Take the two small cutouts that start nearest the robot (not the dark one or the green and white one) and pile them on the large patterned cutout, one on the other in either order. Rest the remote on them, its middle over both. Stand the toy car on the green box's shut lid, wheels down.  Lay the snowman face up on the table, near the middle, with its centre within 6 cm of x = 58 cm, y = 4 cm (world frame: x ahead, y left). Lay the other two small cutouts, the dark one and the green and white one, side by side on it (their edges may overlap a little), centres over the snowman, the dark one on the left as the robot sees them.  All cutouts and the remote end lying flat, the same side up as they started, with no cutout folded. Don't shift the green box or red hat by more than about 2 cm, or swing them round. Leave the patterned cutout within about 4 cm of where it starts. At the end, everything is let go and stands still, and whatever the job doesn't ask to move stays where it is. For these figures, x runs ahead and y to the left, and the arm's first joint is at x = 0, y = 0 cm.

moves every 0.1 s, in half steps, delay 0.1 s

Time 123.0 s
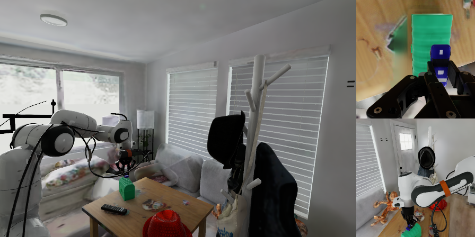C507 R418624523499600499416499446025e378539409

hold
R507510502
R509516502
R511520501
R509522502
R509522504
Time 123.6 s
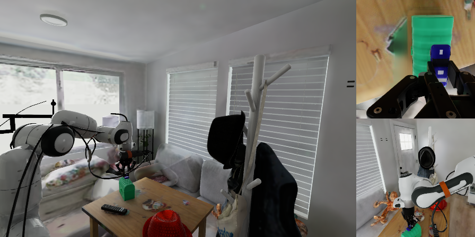C507 R418627522499600499415499447025e378539409

R508518506
R506518507
R506520507
R506518507
